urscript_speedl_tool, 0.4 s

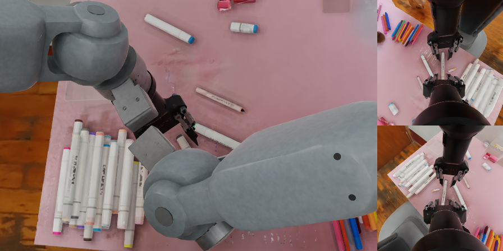R -210 813 150, -18 96 22, 77 0 63, 35. L -239 817 211, 15 96 -24, -85 0 -52, 35. Camera 855, -27 92 28, 96 28 0

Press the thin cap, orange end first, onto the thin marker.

speedl(in_tool([0.022, -0.014, 0.006, 0.20, -0.03, -0.69]), a=5) # right
rq_move(164) # right
speedl(in_tool([-0.026, -0.031, -0.007, 0.05, 0.06, -0.19]), a=5) # left
rq_move(165) # left
